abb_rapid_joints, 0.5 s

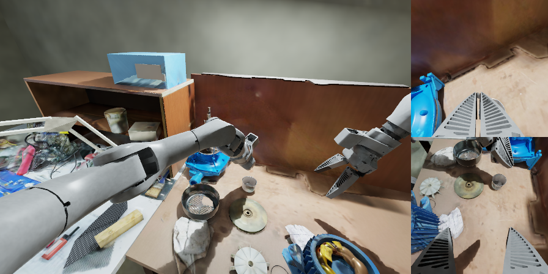R joints 85 -77 -152 -80 39 -4 71, 492 -421 203, 11 40 -91, 96 -27 0, 119. L joints -15 3 70 -66 -64 54 18, 681 -198 129, 54 -40 -74, -71 -69 -15, 6. Base. Camera 44 22 651, 87 -1 -50, -1 -100 0
T_ROB_R: MoveAbsJ [84.5,-77.1,-151.6,-80.2,39.3,-3.7,70.8], vmax, fine, tool0;
T_ROB_R: g_MoveTo 119.0;
T_ROB_L: MoveAbsJ [-14.9,2.6,70.2,-65.8,-64.4,53.8,17.6], vmax, fine, tool0;
T_ROB_L: g_MoveTo 5.7;
Set_base [0.0,0.0,0.0];

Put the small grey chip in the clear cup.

T_ROB_R: g_MoveTo 120.0;
T_ROB_L: MoveAbsJ [-4.7,-3.1,60.5,-61.2,-65.8,52.4,28.8], vmax, fine, tool0;
T_ROB_L: g_MoveTo 2.4;
